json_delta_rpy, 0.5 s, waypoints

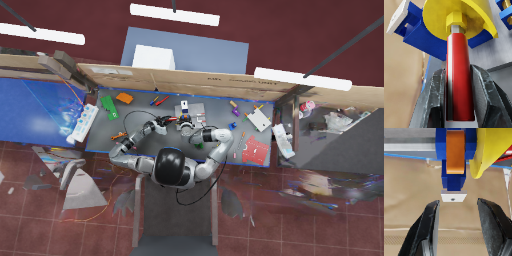R 283 -2 144, 68 17 -71, -25 97 0, 32. L 271 87 72, 56 -75 -35, -68 -19 -71, 19. Camera 55 -72 1270, 15 2 -99, 15 -99 0

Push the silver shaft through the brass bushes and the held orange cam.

{"right": {"position": {"x": -0.2, "y": 0.2, "z": 0.1}, "grip": 0.40}, "left": {"position": {"x": 1.8, "y": -11.1, "z": 0.5}, "rotation": {"roll": 0.0, "pitch": -0.2, "yaw": -0.1}, "grip": 0.00}}
